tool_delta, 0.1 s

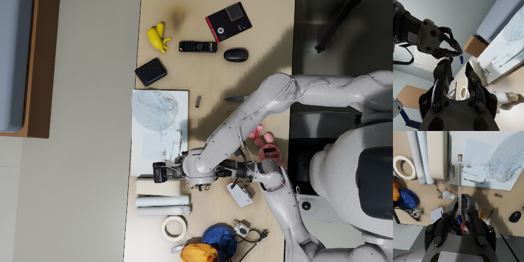R -44 1268 -54, -27 96 -3, -11 0 99, 6. L 39 1271 -57, -99 -8 13, 0 86 51, 27. Camera 1486, 1 100 5, 100 -1 0

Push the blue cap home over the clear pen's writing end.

R506510512498503491494 L496489471500500500501
